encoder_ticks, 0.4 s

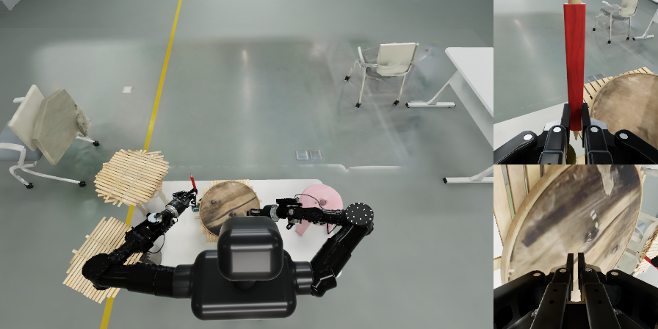R joints 88 -46 -12 118 -24 2 -19, 312 -35 322, 26 67 -69, -10 73 68, 7. L joints -23 66 -48 -113 -87 9 -6, 421 233 348, 79 -46 -40, -44 -88 15, 13. Camera -95 5 1431, 52 -3 -85, -2 -100 2
3045,1519,1913,3386,1773,2073,1836,7,1787,2793,1505,760,1064,2155,1984,13

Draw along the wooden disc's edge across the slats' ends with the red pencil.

3008,1498,1905,3403,1736,2029,1882,2,1805,2833,1549,825,1268,2088,2122,0
